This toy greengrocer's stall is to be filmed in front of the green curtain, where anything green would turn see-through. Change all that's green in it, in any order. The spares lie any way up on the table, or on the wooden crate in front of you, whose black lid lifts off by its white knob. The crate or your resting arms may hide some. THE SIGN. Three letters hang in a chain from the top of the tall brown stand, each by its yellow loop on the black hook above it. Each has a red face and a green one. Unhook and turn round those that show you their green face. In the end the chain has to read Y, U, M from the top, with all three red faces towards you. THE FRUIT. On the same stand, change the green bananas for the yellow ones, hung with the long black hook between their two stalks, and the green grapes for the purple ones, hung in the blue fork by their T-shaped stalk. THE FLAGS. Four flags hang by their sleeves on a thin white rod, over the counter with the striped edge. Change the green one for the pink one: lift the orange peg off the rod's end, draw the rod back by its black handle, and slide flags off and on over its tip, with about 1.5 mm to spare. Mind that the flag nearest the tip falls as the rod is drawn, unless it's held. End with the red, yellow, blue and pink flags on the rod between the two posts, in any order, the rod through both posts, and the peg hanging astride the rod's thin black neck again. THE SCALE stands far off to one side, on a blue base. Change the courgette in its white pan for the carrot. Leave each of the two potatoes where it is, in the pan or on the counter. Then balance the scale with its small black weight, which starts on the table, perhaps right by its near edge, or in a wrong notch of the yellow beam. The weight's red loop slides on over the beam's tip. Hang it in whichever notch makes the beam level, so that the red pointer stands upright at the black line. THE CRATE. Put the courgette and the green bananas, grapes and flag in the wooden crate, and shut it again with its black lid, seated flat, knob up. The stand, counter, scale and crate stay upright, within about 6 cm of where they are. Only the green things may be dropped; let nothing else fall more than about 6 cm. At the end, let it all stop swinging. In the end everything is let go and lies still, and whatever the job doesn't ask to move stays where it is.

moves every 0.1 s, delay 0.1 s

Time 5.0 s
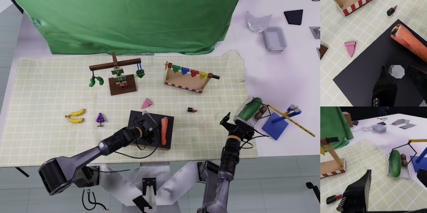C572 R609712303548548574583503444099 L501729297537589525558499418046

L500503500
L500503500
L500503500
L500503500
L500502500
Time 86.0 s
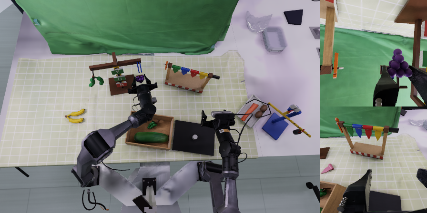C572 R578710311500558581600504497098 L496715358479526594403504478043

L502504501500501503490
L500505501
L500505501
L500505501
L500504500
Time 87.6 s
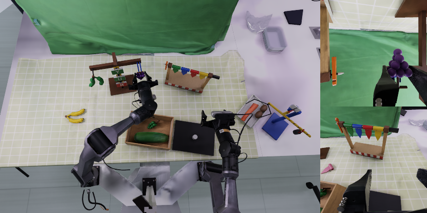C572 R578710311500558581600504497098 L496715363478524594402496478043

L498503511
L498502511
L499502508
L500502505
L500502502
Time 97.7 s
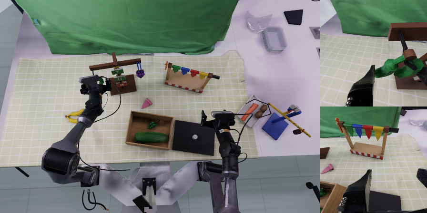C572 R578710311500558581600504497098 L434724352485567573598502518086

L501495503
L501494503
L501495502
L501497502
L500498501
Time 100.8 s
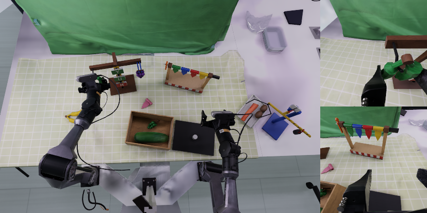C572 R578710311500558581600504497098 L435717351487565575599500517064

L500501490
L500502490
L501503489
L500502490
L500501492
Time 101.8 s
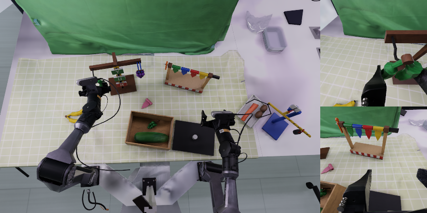C572 R578710311500558581600504497098 L435717347487565575599500517064

L499501498
hold
hold
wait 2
L503496489
L505492477500501500490
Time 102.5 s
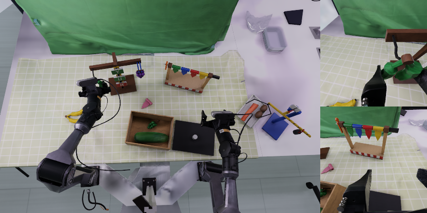C572 R578710311500558581600504497098 L435717346486565574598501517064

L513495477498503501490
L520500483496504502490
L535506491492507503490
L545507495490510504490
L561507494487515505490
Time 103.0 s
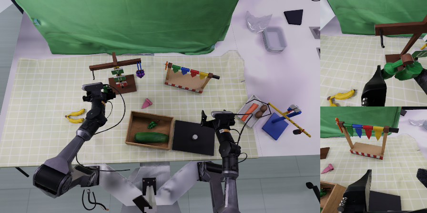C572 R578710311500558581600504497098 L444715339489568572599504511063

L572509489485519506490
L577510481484522506490
L578511474484523505490
L576512467484524505490
L575511462484525504490
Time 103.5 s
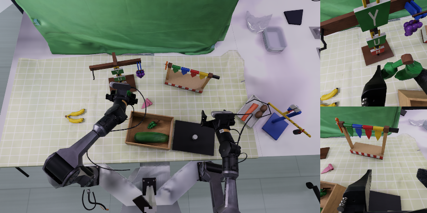C572 R578710311500558581600504497098 L472717334501581558598511482063

L572510456484526503490
L570509451484526503490
L566508447485527502490
L563506444486528502490
L553511448488525501490
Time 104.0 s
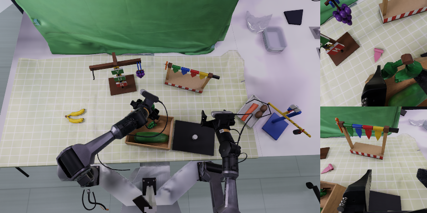C572 R578710311500558581600504497098 L501720318515592536584508446063

L545515452489522500490
L532526467492515500490
L523534479495510499490
L515541490497506498490
L511546496498503498490
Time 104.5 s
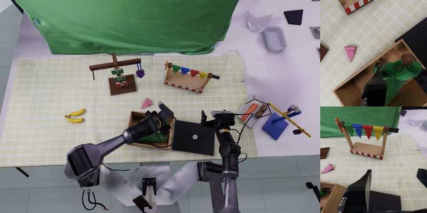C572 R578710311500558581600504497098 L515729304520596521568502427063

L509542499499502498490
L508537500500501497490
L507523501500500497490
L504519499
L499521496497499501490
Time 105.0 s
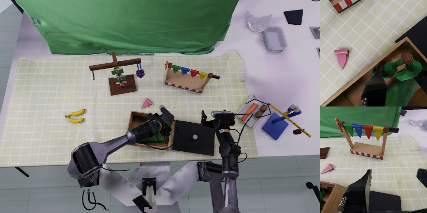C572 R578710311500558581600504497098 L518738305525594523566501425063

L497522496496499502490
L496522495496499503490
L494522495496499504490
L494522495495498504490
L494521495495498504490
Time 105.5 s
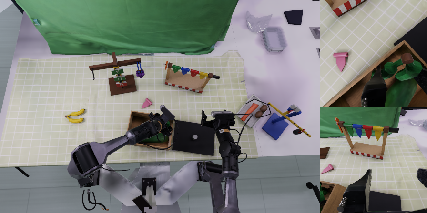C572 R578710311500558581600504497098 L519738306528593524565500424063

L493522495495498505490
L493522495495498505490
L493521495495498505490
L493522495495498505490
L493522495495498505490
L500500500500500500490
hold
L499503499
L499503499
L499503499
L499503499
L499503499
L499503499
L499503499
L495502499499506502490
L492502498499512503490
L489503497498516503490
L487502497498517503490
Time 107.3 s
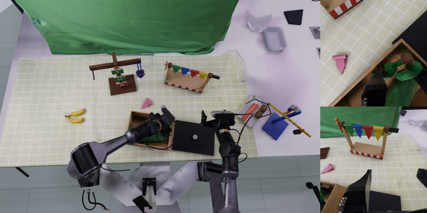C572 R578710311500558581600504497098 L519738305528594521558501419063

L487503497497517503490
L486503498498518504490
L485504498498518505490
L484505498498518505490
L487504499499513504490
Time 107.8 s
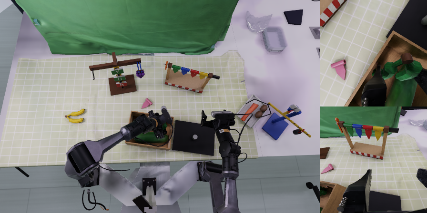C572 R578710311500558581600504497098 L516738304529595512536500407063

L488505500499512504490
L489505499498512504490
L490504500499512503490
L491502498498512502490
L492501497498513502490
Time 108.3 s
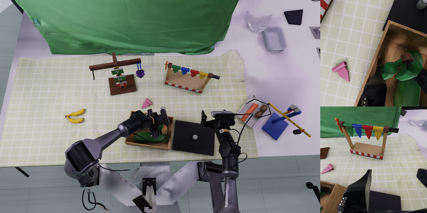C572 R578710311500558581600504497098 L512739304526596506519501402063

L493500497498510502490
L495500498498506502490
L497500498498502501490
hold
hold
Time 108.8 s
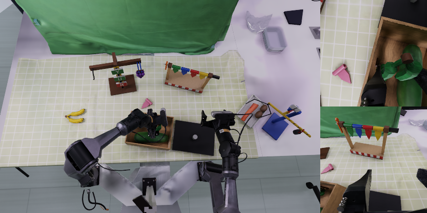C572 R578710311500558581600504497098 L511739304525597503509501400063

hold
hold
L500500500499500500514
L500500500499500500510
L501499501500500500505
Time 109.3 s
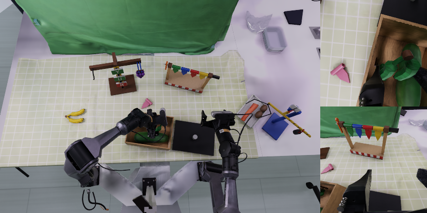C572 R578710311500558581600504497098 L510740303523597500509498400070

L503495504
L504494505503500498500
L504494505503500498500
L504495505502500498500
L503495504502500498500
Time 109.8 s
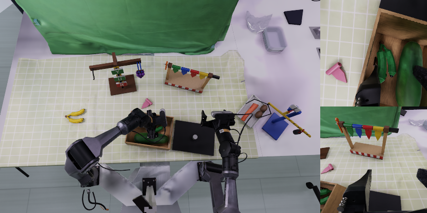C572 R578710311500558581600504497098 L510741302522597499509496400073

L502496504
L501497503
L501498502
L501498501
hold
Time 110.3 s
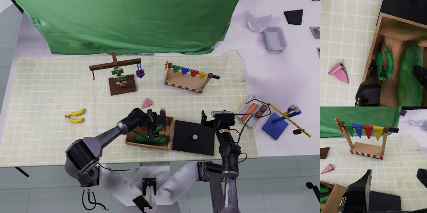C572 R578710311500558581600504497098 L510740303523597500509498400073

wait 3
L499485500
L499470500
L491464503499496500500
L482468506497491502500
L468480512494482503500
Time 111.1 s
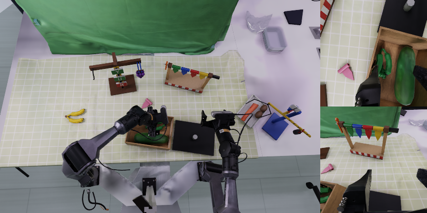C572 R578710311500558581600504497098 L510730305526597502511499401073

L459488518492475503500
L448493521490467503500
L440497520488463503500
L435499516487460503500
L434500512487459502500
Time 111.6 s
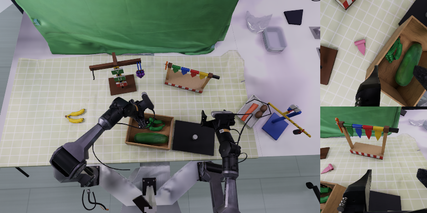C572 R578710311500558581600504497098 L491723313525597504549491414073

L436502507487459502500
L438505504486459502500
L441510505485459502500
L443513506485459502500
L446517508485459501506
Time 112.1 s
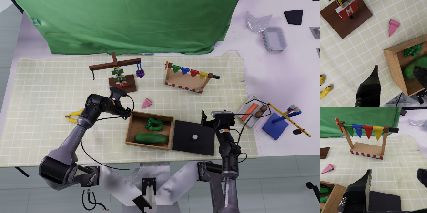C572 R578710311500558581600504497098 L465723316523597504589480458073

L447519510485459501506
L449521510485459501507
L449524509484459501505
L449524506484459500506
L448523504484459499500
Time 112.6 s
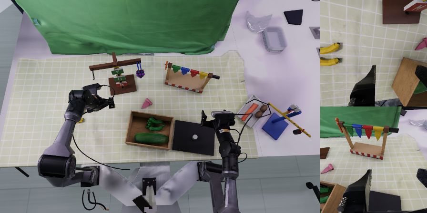C572 R578710311500558581600504497098 L443728320523597502596477518083

L448522501485459499506
L448521499486459499505
L449521496486459499506
L449521493486459499500
L449521489486459498505
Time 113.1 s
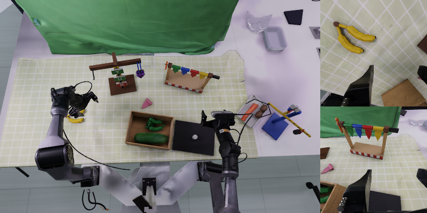C572 R578710311500558581600504497098 L423735320525597501567482572093

L450520486486459498500
L453518484487461498500
L457517483487463497500
L474513486490476498500
L489509490493488498500
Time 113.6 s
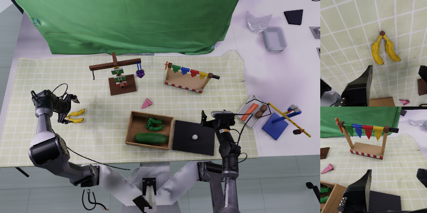C572 R578710311500558581600504497098 L405740315527596503518492598097

L499505493495497499500
L501504494496499499500
L502504494496500499500
L502505494496500499500
L502504495497500499500
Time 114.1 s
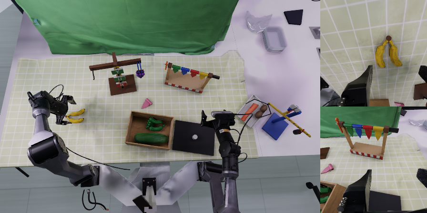C572 R578710311500558581600504497098 L403741314527596502511494599097

L501503496
L501502497
L501501498
L501501498
L501501499
L501501499
L494502496498494499500
L487504494497489499500
L488503495498490500500
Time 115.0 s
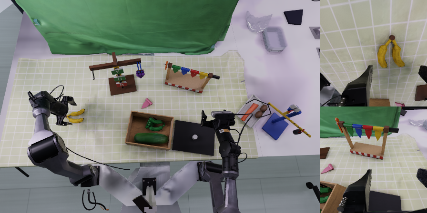C572 R578710311500558581600504497098 L403742313528596500509497600097

L493501498499494500500
L497500500
hold
hold
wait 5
L504511502501500500489
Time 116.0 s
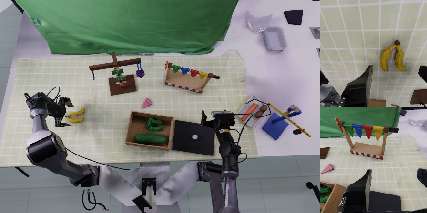C572 R578710311500558581600504497098 L401743312528596500502499600097

L509524503501501500489
L509530503501501500494
L509530504
L507522505
L506516505
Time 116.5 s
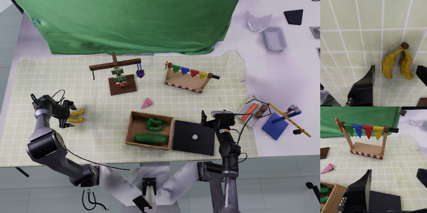C572 R578710311500558581600504497098 L402751311528596499502501600086

L505509504
L504505503
L504503503
L503502503
L504502502
L504501502
L503501502
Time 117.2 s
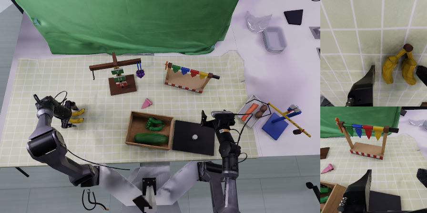C572 R578710311500558581600504497098 L403754312528596500502500600086

L501500502
hold
hold
hold
L500500500501500500470
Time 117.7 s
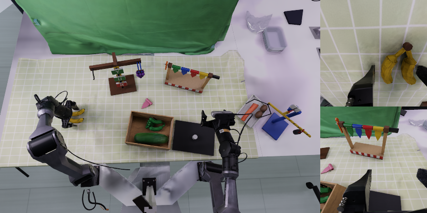C572 R578710311500558581600504497098 L404755312528596500502499600086

L500500500500500500470
L500500500500500500484
L500500500500499500493
L500500500500500500493
L500499500500500500493
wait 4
L500487501501500501490
L500474501
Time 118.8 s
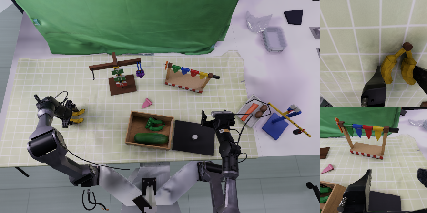C572 R578710311500558581600503497098 L404755312528596501502499600064

L505471506506504502490
L510473510509507502490
L516484515513512503490
L520492519515514504490
L523497521517515505490
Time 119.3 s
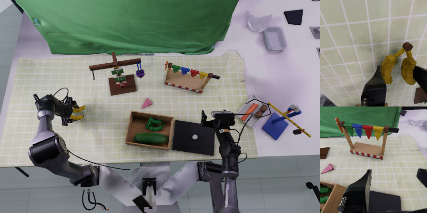C572 R578710311500558581600503497098 L407747316526596508511489599064

L523497522518515505490
L522495521519515506490
L521493520519515506490
L521492519519515507490
L521491518520514508490
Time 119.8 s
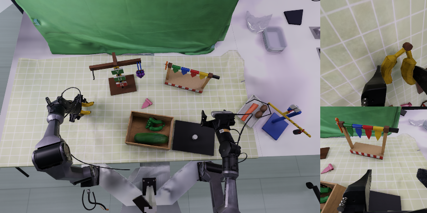C572 R578710311500558581600503497098 L416747323522594526533468589064

L520489516520514509490
L519488515520513509490
L518487513519513510490
L517486512519512511490
L515484510520512512490
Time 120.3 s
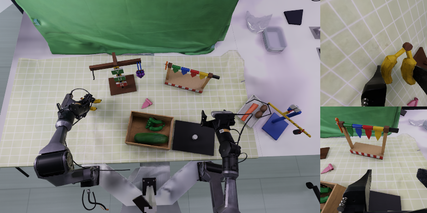C572 R578710311500558581600503497098 L424745328518588544554454570064

L514483509520511512490
L512483506519510512490
L510482504518509512490
L506485503514506510490
L503489503510504507490
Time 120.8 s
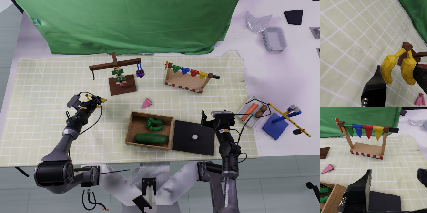C572 R578710311500558581600503497098 L429742330513578561571450549064

L501492503506502504490
L501493502505501503490
L500494502504501502490
L500495501503501502490
L499495502503501502490
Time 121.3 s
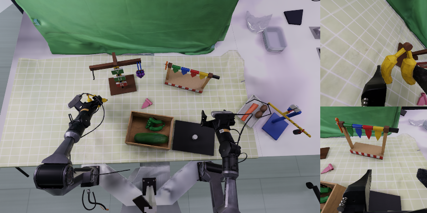C572 R578710311500558581600503497098 L430740331511575565575451544064

L499495502503500502490
L498495501503500502490
L498495501503500502490
L498496500502500502490
L498497500
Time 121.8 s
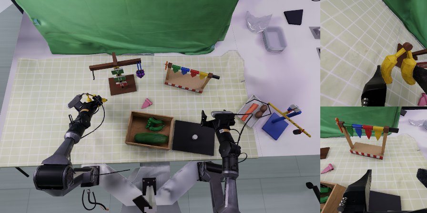C572 R578710311500558581600503497098 L430739331510574567576452543064

L498498499501500503490
L498498499502499503490
L499495500504500505490
L501493500505501506490
L502489501509503510490
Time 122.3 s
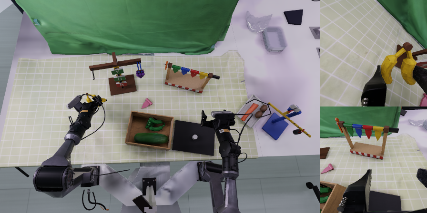C572 R578710311500558581600503497098 L429738330507572569579453540064

L503486501512504513490
L504483504514504516490
L504481507515505518490
L504480510515505519490
L503481513515504518490
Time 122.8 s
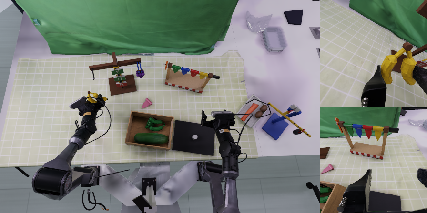C572 R578710311500558581600503497098 L431733332499560580589464528063

L504481517515504519490
L505481519514504520490
L507479519514503520490
L508476520514501520490
L509474518514500519490
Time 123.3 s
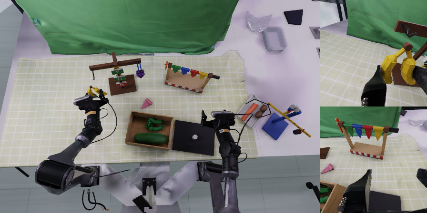C572 R578710311500558581600503497098 L432725338489542590597485519063

L507474515513499517490
L503482510509499511490
L502490506505499505490
L501496504
L502498503
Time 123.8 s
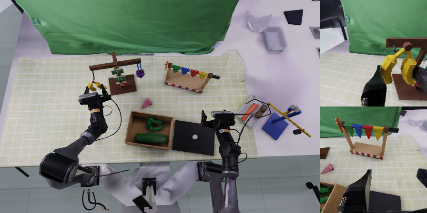C572 R578710311500558581600503497098 L434718342482529594598501518063

L501499503
L501499503
L501499503
L501499502
hold
